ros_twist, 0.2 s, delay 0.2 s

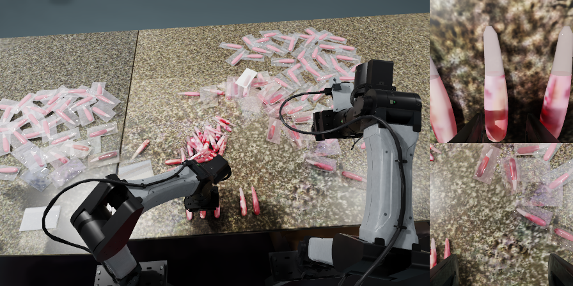R 278 -304 314, 47 1 -88, 1 -100 -1, 69. L 193 35 30, 1 -2 -100, -2 -100 2, 35. Camera -93 -4 871, 53 -1 -85, -7 -100 -3

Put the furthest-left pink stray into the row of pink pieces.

right_twist: {linear: {x: 0.000, y: 0.000, z: 0.000}, angular: {x: 0.00, y: 0.00, z: 0.00}}
right_gripper: {position: 0.070}
left_twist: {linear: {x: 0.226, y: 0.187, z: 0.066}, angular: {x: 0.12, y: -0.12, z: -0.42}}
left_gripper: {position: 0.035}
